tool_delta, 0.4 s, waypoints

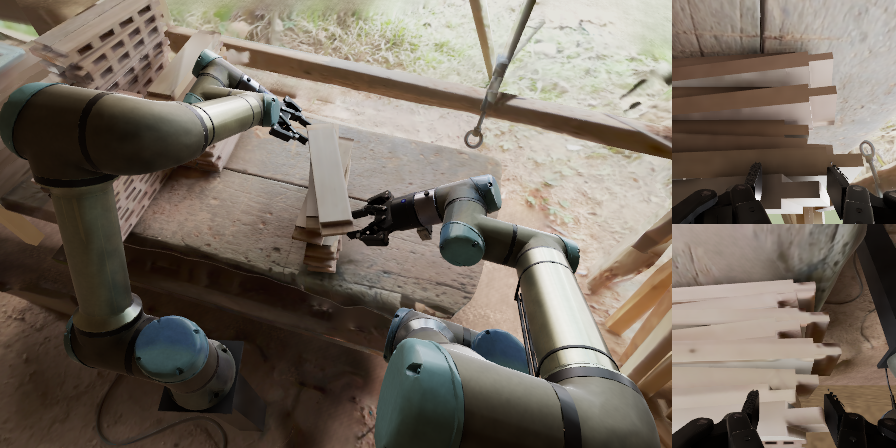R 49 747 505, -81 57 14, -18 -1 -98, 56. L -76 747 817, 80 58 -15, 18 1 98, 55. Camera 939, 1 83 56, 100 -1 0

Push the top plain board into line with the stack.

R481495519511500507499 L493526501510500507499
